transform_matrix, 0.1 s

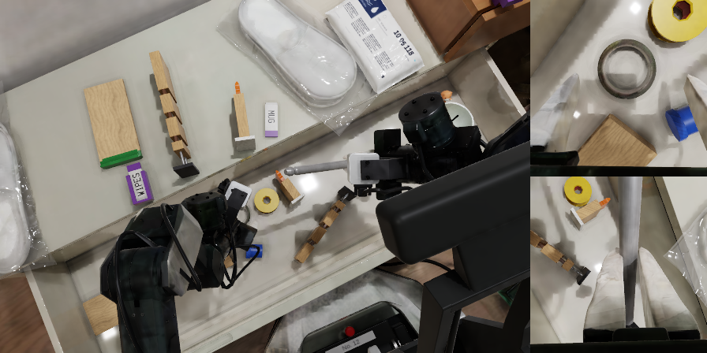R 333 -77 72, 41 46 -79, 90 -32 28, 14. L 352 147 -130, 29 -32 -90, -73 -68 0, 84. Camera 251 119 762, 17 -7 -98, -40 -92 0
right matrix: 0.125 0.905 0.407 0.333 0.826 -0.322 0.463 -0.077 0.550 0.278 -0.787 0.072; gripper: 0.014
left matrix: 0.616 -0.733 0.290 0.352 -0.660 -0.681 -0.317 0.147 0.430 0.004 -0.903 -0.130; gripper: 0.084

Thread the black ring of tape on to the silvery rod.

right matrix: 0.110 0.897 0.429 0.339 0.821 -0.325 0.470 -0.076 0.561 0.300 -0.772 0.080; gripper: 0.000
left matrix: 0.615 -0.733 0.291 0.352 -0.660 -0.681 -0.318 0.147 0.431 0.003 -0.902 -0.130; gripper: 0.085
